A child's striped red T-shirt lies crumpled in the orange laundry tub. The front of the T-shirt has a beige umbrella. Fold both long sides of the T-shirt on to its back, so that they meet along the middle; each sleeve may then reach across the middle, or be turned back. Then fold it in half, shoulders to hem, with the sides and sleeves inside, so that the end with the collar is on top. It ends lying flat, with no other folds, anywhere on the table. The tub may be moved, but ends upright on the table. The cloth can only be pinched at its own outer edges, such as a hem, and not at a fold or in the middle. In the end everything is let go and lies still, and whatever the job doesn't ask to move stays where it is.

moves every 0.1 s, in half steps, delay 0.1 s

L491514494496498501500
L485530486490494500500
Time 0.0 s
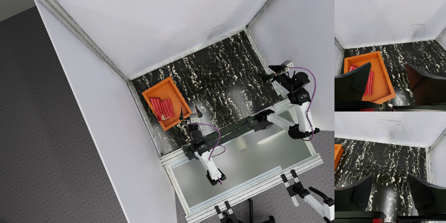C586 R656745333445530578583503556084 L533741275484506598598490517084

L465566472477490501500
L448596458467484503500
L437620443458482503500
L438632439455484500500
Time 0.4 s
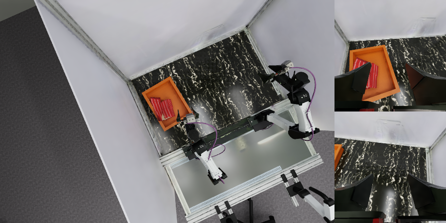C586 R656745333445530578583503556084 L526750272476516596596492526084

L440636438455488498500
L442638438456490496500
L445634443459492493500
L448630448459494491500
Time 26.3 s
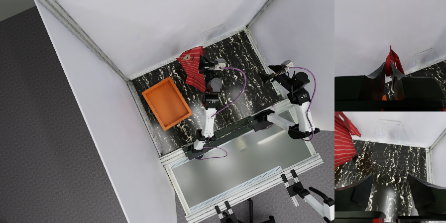C586 R656745333445530578583503556084 L549706342486490598595528517011

hold
hold
hold
hold
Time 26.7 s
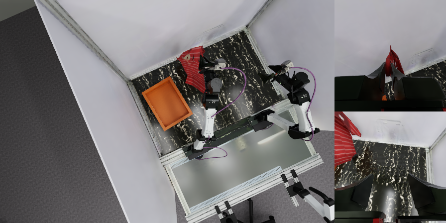C586 R656745333445530578583503556084 L549706342486490598595528517011

hold
hold
hold
hold
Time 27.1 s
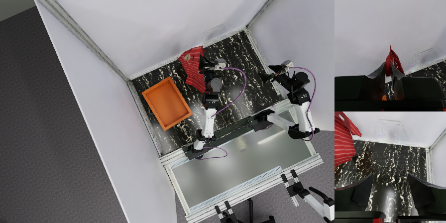C586 R656745333445530578583503556084 L549706342486490598595528517011

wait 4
R509500504500504500500 L507500495
R521500507500508500500 L514496491500504500490
R546500516500516500500 L528490475500508498490
R569500521500524500500 L543482462500512498490
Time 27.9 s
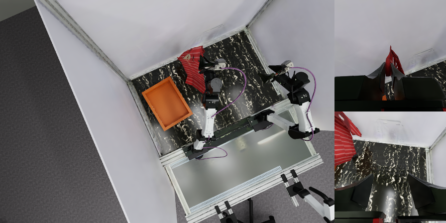C586 R657745333446530579583503556084 L549706341486490598595528517011

R598500530500534500500 L565474445499518496490
R610500530500538500500 L582466434501522494490
R607502528500538500500 L598472425497528493490
R597504525498534500500 L607486423493532494490
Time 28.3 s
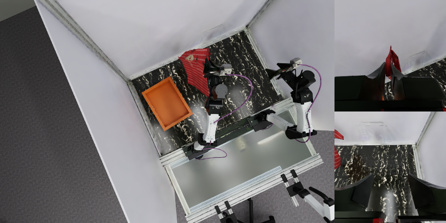C586 R672745339462530587592503539084 L557698333491486599596526512011

R570504517498524500500 L615496423489536494490
R552504514498518500500 L621508426487538495490
R529504508498510500500 L624520429483540494490
R515502505 L626528431482542496490
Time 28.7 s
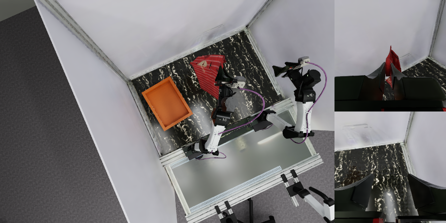C586 R683745342473530592596503527084 L573689318506482598598522498011

R508502502 L627534434480542498490
R506500501 L629540436482544498490
R506500501 L631540435482544498490
R506500501 L631542435482546498490
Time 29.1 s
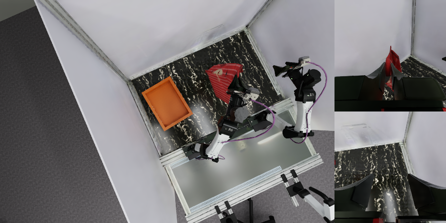C586 R683745342474530592596503526084 L591687305524483595596518479011

R506500501 L632536433482546498490
R504500501 L630536430484546500490
L632536429484546500490
L631534426484546500490
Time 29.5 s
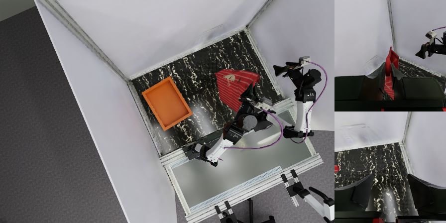C586 R684745342475530592597503525084 L612686292546484587588514456011

L629528424485546501490
L628522422485546501490
L621518426487544501490
L620524438487540503490
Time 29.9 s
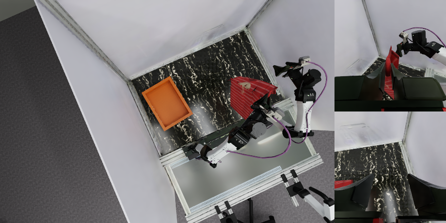C586 R684746342475531592597504525084 L628683277564483575577511437011

L611544461484534507490
L604556474483530511490
L585560488483524513490
L570550491485518511490
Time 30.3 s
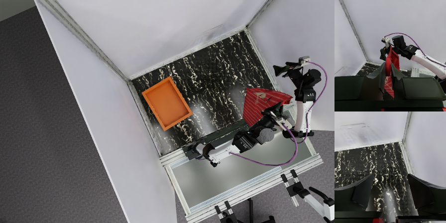C586 R684746342475531592597504525084 L639683270573483566568509427011

L552544497488514510490
L540542503490510510490
L535546510490508510490
L532546511492506510490
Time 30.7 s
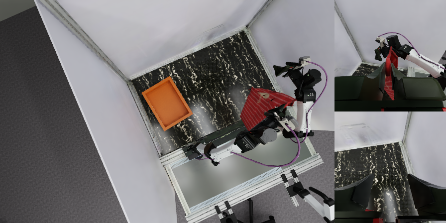C586 R684745342475530592597504525084 L642683268576484563565507424011

L532544511492506510490
L532544511492506510490
L530542511492506510490
L528540510492504510490
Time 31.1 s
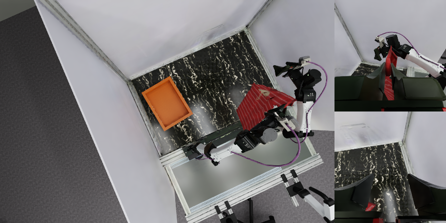C586 R684745342475530592597504525084 L644684268577485562564507423011

L519532508494502509490
L508518502
L497500497
L493488496
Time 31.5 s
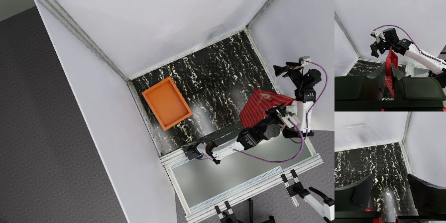C586 R684745342475530592597504525084 L648690270578492562562507422011

L491484494
L491484494
L491484496
L491484496
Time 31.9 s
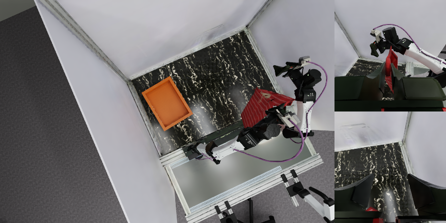C586 R684745342475530592597504525084 L648691270578492562562507422011

L491484496
L491484496
L491484496
L491484496
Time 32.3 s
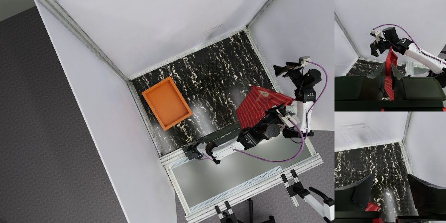C586 R684745342475530592597504525084 L648691270578492562562507422011

L493488496
L495490497
L496494499
hold
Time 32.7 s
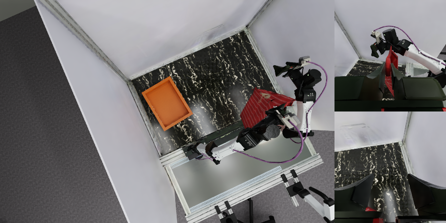C586 R684745342475530592597504525084 L647689269578491562562507422012

hold
L502504502
L502504502
L502504502
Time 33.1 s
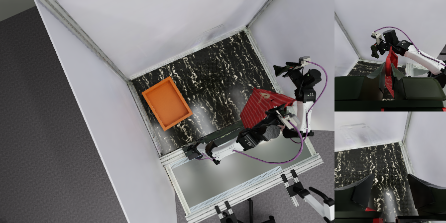C586 R684745342475530592597504525084 L647688269578490562562507422012

L502504502
L502504502
L502504502
L502504502
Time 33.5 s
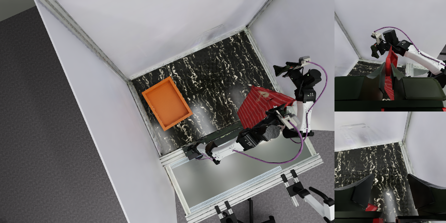C586 R684745342475530592597504525084 L647688269578490562562507422012

L502504502
L502504502
L502504502
L502504502
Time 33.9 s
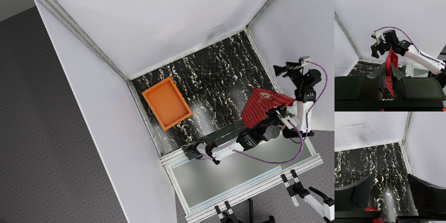C586 R684745342475530592597504525084 L647688269578490562562508422012

L502504502
hold
hold
hold
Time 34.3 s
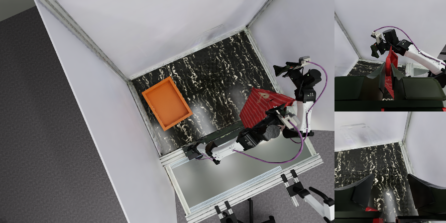C586 R684745342475530592597504525084 L647689269578491562562508422012

hold
hold
hold
hold
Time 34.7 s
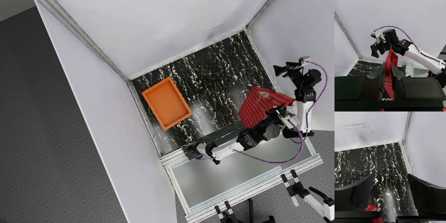C586 R684745342475530592597504525084 L647689269578491562562508422012

hold
hold
hold
hold
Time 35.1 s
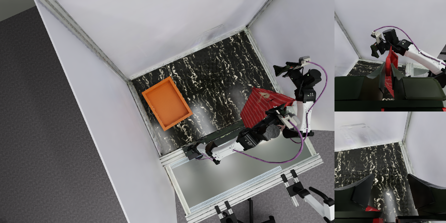C586 R684745342475530592597504525084 L647689269578491562562508422012

hold
hold
hold
hold
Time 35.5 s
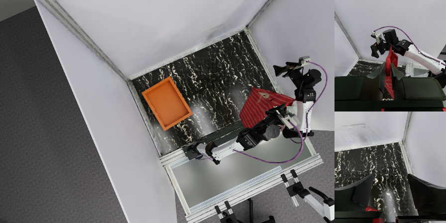C586 R684745342475530592597504525084 L647689269578490562562508422012

hold
hold
hold
hold
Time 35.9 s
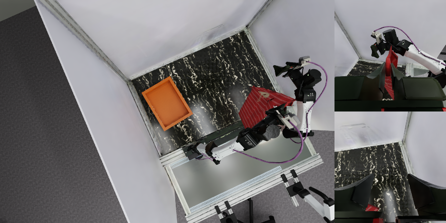C586 R684745342475530592597504525084 L647689269578490562562508422011

hold
hold
hold
hold
